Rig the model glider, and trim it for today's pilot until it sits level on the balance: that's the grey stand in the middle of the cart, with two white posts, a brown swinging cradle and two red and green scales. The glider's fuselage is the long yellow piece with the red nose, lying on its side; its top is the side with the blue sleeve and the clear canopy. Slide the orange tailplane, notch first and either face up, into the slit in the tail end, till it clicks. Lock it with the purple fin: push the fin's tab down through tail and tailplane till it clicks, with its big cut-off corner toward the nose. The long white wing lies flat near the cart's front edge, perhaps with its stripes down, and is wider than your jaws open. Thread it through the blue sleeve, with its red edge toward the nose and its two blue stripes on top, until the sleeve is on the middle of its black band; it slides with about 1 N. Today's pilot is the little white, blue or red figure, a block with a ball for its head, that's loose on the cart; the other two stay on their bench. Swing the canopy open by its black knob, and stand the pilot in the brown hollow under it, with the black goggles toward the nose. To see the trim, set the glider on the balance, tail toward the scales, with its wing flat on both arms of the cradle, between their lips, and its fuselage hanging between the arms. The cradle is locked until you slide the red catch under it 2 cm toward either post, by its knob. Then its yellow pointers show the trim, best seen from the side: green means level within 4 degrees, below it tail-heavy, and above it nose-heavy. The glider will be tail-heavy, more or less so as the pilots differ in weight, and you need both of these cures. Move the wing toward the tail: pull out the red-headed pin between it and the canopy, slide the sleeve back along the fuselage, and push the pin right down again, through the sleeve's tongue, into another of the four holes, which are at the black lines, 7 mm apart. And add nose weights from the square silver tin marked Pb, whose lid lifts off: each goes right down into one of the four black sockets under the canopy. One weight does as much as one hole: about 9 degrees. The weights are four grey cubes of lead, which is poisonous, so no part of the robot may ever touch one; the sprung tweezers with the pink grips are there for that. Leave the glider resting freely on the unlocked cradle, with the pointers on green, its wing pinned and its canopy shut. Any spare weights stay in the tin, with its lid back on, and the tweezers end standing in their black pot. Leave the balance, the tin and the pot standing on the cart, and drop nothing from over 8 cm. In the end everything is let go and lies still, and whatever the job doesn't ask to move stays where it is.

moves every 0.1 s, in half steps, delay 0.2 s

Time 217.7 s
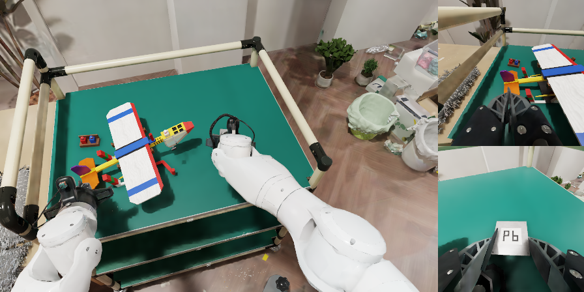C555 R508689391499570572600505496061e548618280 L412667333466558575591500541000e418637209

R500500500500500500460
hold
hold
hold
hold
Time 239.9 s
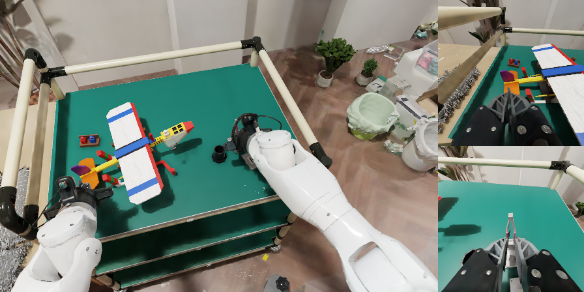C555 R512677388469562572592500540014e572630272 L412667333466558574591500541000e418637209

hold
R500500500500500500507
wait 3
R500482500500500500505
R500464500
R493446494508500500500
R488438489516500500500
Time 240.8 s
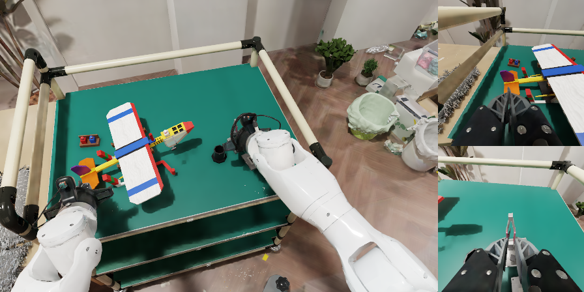C555 R511675387469562572592500540014e572631271 L412667333466558574591500541000e418637209

R467442467525496498500
R453442456534496496500
R431446459522496495500
R422448472510498492500
R414438490502498492500
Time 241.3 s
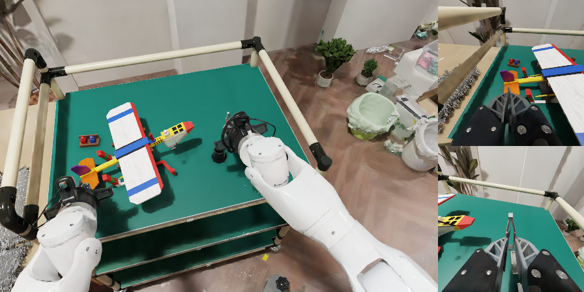C555 R503660381471548583591488539014e572633269 L412667333466558574591500541000e418637209

R414440498496500493500
R416442507492502492500
R416446509488502491500
R425450511490502491500
R434454511492502492500
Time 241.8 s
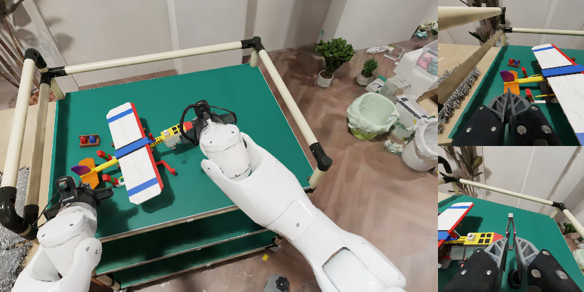C555 R481646380476554580590482539014e555628274 L412667333466558574591500541000e418637209

R451468509491502494500
R454490504495502497500
R465510502
R467516499e477476503
R476512498e486478505
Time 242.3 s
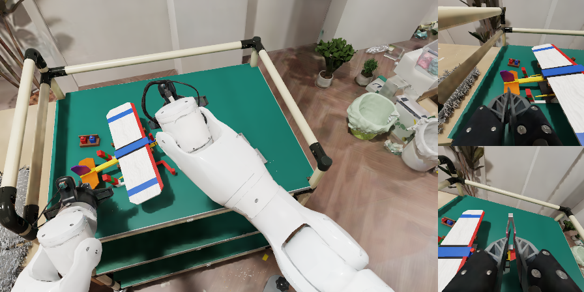C555 R467641381480560578590480539014e539617278 L412667333466558574591500541000e418637209

R487512501
R494516501
R498516501
R496514501
R494516499
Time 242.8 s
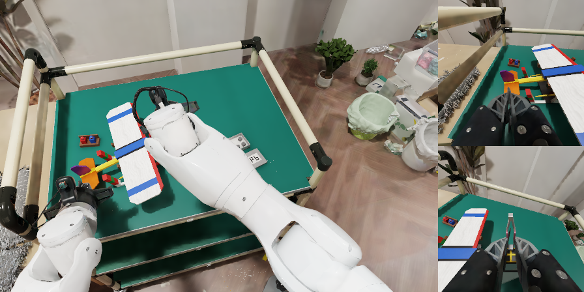C555 R464645381480560578590480539014e536614278 L412667333466558574591500541000e418637209

R496516499
R496514499
R498510500
R499504498
R500502500
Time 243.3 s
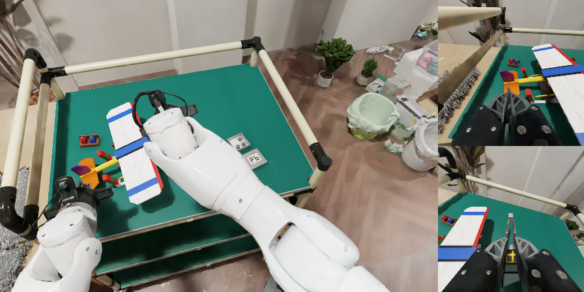C555 R463648381480560578590480539014e535614277 L412667333466558574591500541000e418637209

hold
R500508500
R500514498
R500512498
R500512498
R500514500499500498500
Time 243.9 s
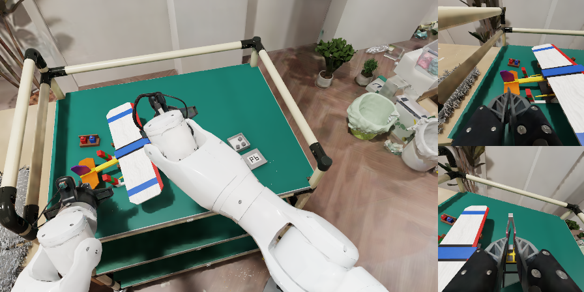C555 R463649381480560578590480539014e535615277 L412667333466558574591500541000e418637209

R500512500
hold
hold
hold
hold
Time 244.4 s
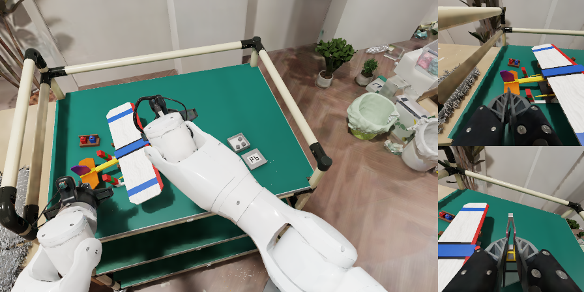C555 R463651381481561577590479539014e534615277 L412667333466558574591500541000e418637209

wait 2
R500506500
R502512500
R502516500
R504518499
R502514499
R502508499
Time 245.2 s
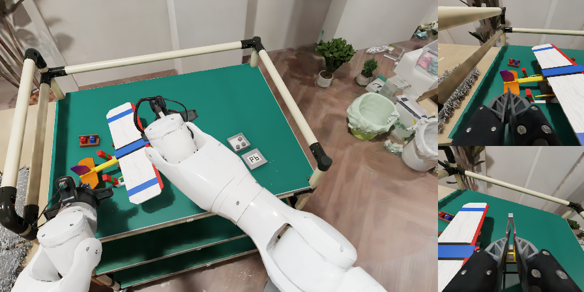C555 R463653381480560577590479539014e534615277 L412667333466558574591500541000e418637209

R502504499
hold
R502504499
R504504501
R502504500
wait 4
R502500500
R500500498
R501500496
hold
R502500499
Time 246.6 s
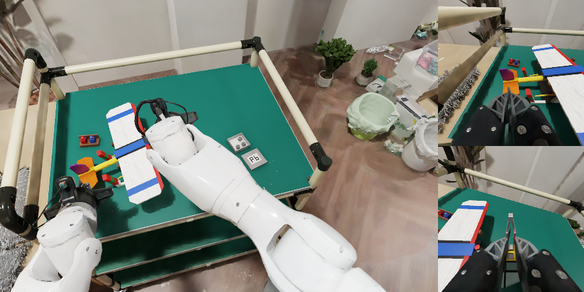C555 R463654381480560577590479539014e535615277 L412667333466558574591500541000e418637209

R504500501
R503498503
R500498502
R498500501
hold
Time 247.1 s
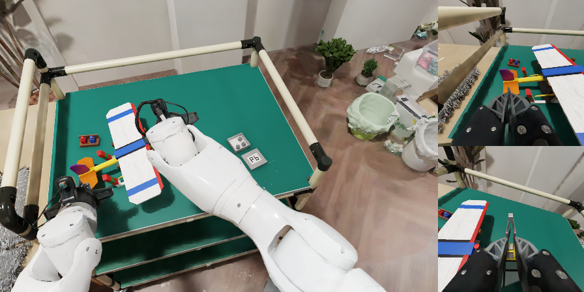C555 R464654381480561577589479539014e535616277 L412667333466558574591500541000e418637209

R498496500
R498494500
R498494500
hold
hold
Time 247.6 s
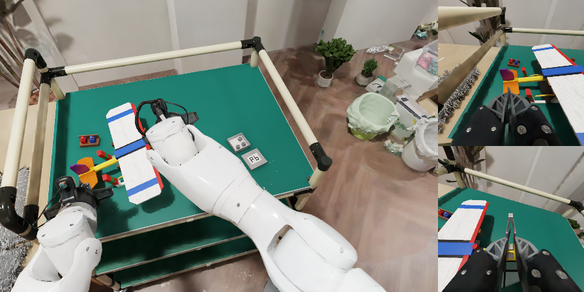C555 R463654381480560577590479539014e535616277 L412667333466558574591500541000e419637209

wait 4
L493518521506500491500
L486534542511500480500
L479544544509500478500
L480540541509500479500
L488534526505498487500
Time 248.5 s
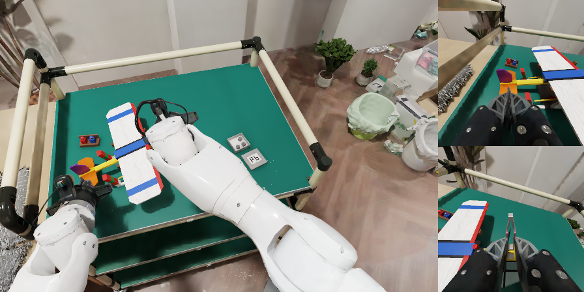C555 R463654381480560577590479539014e535616277 L410673341475556579591485539000e420637211

L495528513501498494500
R500496500 L504524507
R500494500 L503522503
R498496500 L504512501
L502504500
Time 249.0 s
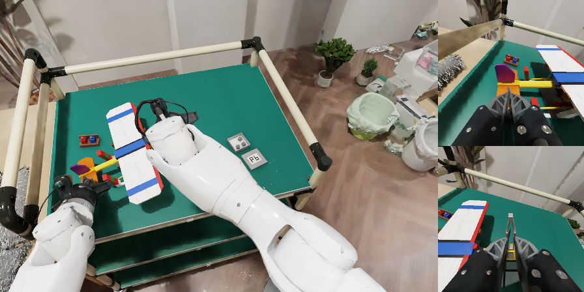C555 R463653381480561577590479539014e535616277 L409680344477556579590481540000e421637214

R498498500500500500514
hold
R498498500500500502496
R500498500500500502490
R498500500500500500494
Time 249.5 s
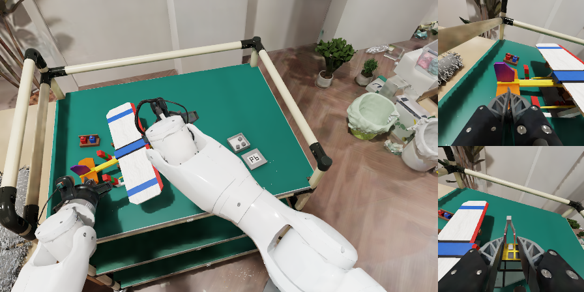C555 R463653381480561577590479539022e535616277 L409680344477556579590481540000e422637214

R500500500
hold
hold
R497486497
R495472497
R490448498501500502492 L500488500
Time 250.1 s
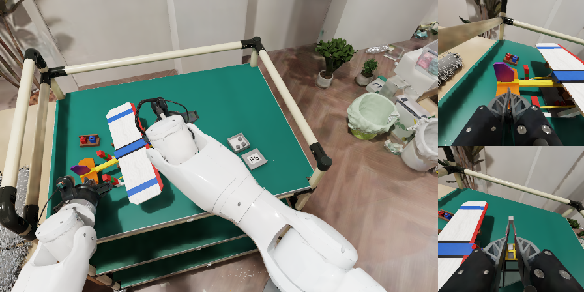C555 R463652381481561577590479539017e535615277 L409680344477556579590481540000e421637214

R489430495501500502492 L500474500
R490450498500498502495e504480511 L500476500
R524486504497502503500e526498512 L498478500
R565508511495508503500 L499478496500500502500
R576516510493510504500 L499472494499500504500
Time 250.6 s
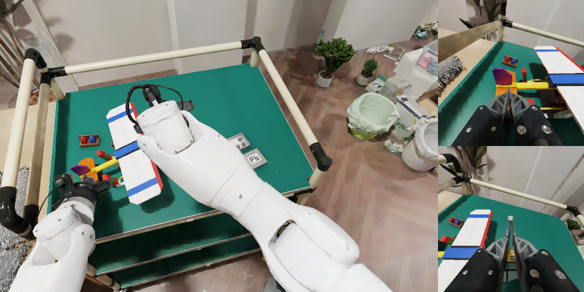C555 R465642380480561576590482538012e538614278 L410676344477556579590481540000e421637214

R568520506494510507500 L502474484496500507500
R569524504494510507500 L504478474495500511500
R573530505494510507500 L507478471493500513500
R544520504497506503500e540508503 L505486481496500509500
R543524502499506504500e541508501 L506486483498502510500e503506488
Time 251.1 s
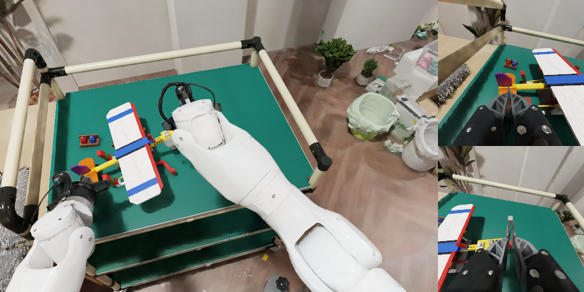C555 R482646382483564575594488532012e548620279 L410671339472557577591490541000e420637212

R555524503501508504500 L504486472493500513500
R571538504499510506500 L509480469493500513500
R543528502499506504500 L508486483496500507500
R541528499501508504500 L502496492
R549534499503508507500
